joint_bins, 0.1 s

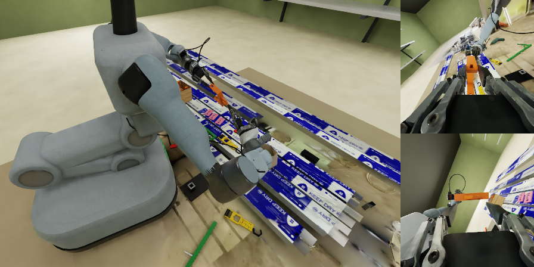R joints -28 40 -43 73 96 -23 -76, 396 -62 407, 2 97 23, 42 20 -89, 70. L joints 63 -9 -4 -121 -34 -21 30, 353 77 487, 27 -93 -25, -88 -14 -45, 26. Camera -43 -671 973, 29 64 -71, 91 -41 0

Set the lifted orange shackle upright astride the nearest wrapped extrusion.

128 128 128 128 128 128 129 180 128 128 128 128 128 128 128 22
